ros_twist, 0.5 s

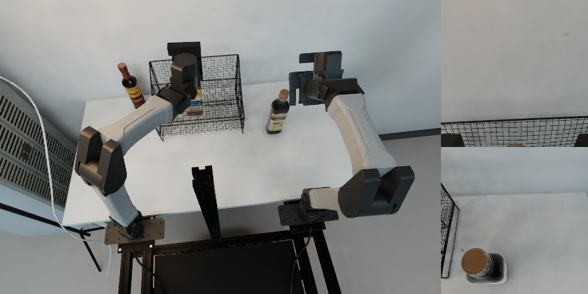R 327 -308 254, 71 -2 -70, -3 -100 0, 74. L 481 60 305, 99 -2 -14, -3 -100 -4, 33. Camera -178 1 893, 49 -3 -87, -10 -100 -2

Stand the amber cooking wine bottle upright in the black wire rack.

right_twist: {linear: {x: 0.000, y: 0.000, z: 0.000}, angular: {x: 0.00, y: 0.00, z: 0.00}}
right_gripper: {position: 0.074}
left_twist: {linear: {x: 0.000, y: 0.000, z: -0.040}, angular: {x: 0.00, y: 0.03, z: 0.00}}
left_gripper: {position: 0.000}
